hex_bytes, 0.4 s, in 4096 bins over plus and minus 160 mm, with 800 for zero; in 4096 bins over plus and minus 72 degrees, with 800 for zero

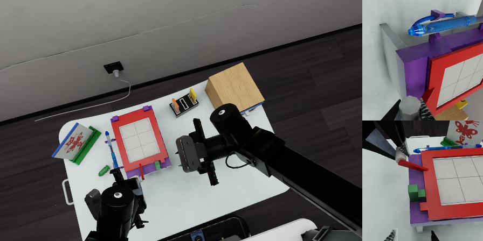R 8 632 44, -79 57 -21, -25 0 97, 29. L -114 656 -16, 8 84 54, -29 -50 82, 17. Camera 807, 1 97 23, 100 -1 0

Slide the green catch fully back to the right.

8A97D1A9A8028007FFAB1800800800800800800F4C
